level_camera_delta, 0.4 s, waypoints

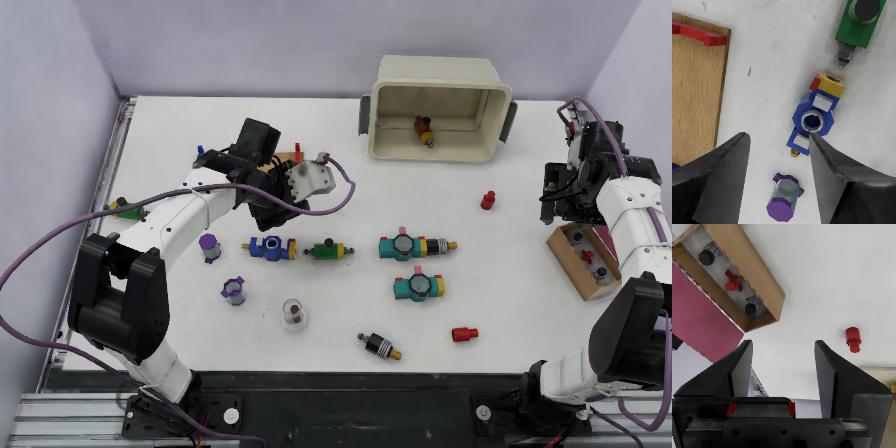R 433 793 502, 21 88 43, -97 14 19, 60. L -103 821 535, 39 86 34, 33 22 -92, 42. Camera 954, 1 85 52, 100 -1 0

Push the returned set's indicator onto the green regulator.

R441506504489443509500 L451551482474548496501
